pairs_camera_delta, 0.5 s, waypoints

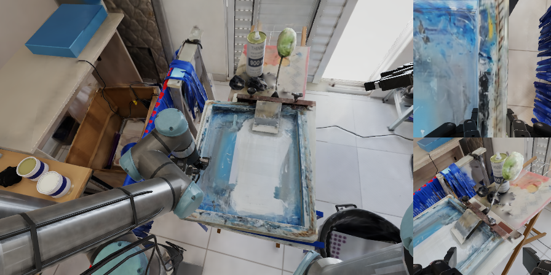R 461 -154 606, -46 3 89, 80 -41 43, 87. L -48 116 803, 13 50 86, -98 -8 19, 37. Camera 775, -13 -53 -84

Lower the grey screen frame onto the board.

R: position x=+1 y=+1 z=+1 rotation rx=+0.0 ry=-0.1 rz=+0.1 | L: position x=-1 y=+7 z=+8 rotation rx=+1.0 ry=+0.2 rz=+0.1 grip=-37
